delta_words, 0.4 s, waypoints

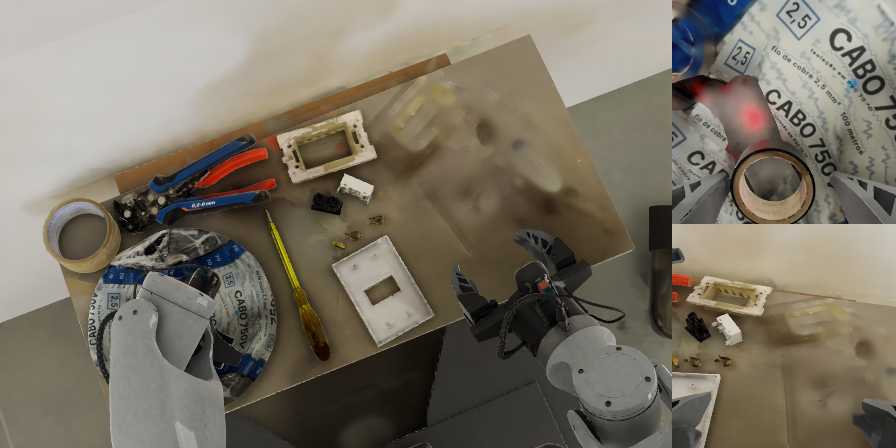R 185 1136 225, -39 58 71, 87 -3 50, 79. L -183 1240 147, -2 99 10, 90 6 -43, 52. Camera 1276, 0 97 23, 100 0 0

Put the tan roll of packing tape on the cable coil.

L left 2 up 43 away 1 tipaway 0 open 1
